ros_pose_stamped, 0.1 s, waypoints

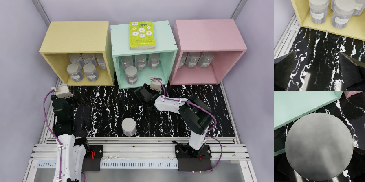R 352 -101 61, 80 -30 -52, -34 -94 2, 86. L 266 375 193, 93 24 -27, 25 -97 -1, 86. Camera -144 4 974, 49 1 -87, 0 -100 -1
right_pose: {position: {x: 0.3519, y: -0.1008, z: 0.0609}, orientation: {x: 0.860, y: -0.145, z: 0.480, w: 0.096}}
right_gripper: {position: 0.0865}
left_pose: {position: {x: 0.2661, y: 0.3753, z: 0.1926}, orientation: {x: -0.790, y: -0.099, z: -0.599, w: 0.080}}
left_gripper: {position: 0.0865}

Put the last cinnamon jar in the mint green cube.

right_pose: {position: {x: 0.3527, y: -0.0993, z: 0.0589}, orientation: {x: 0.860, y: -0.146, z: 0.481, w: 0.090}}
right_gripper: {position: 0.0868}
left_pose: {position: {x: 0.2660, y: 0.3758, z: 0.1928}, orientation: {x: -0.793, y: -0.099, z: -0.596, w: 0.079}}
left_gripper: {position: 0.0868}
